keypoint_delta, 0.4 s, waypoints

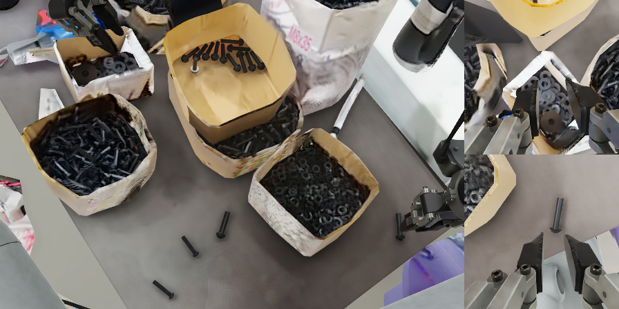R 328 814 277, -17 98 3, 98 17 8, 22. L -82 729 494, 43 90 -9, -17 -1 -98, 25. Camera 860, 9 90 42, 99 -10 0

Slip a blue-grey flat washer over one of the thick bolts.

R486503501531508496523498492 L518530514475505480498504483
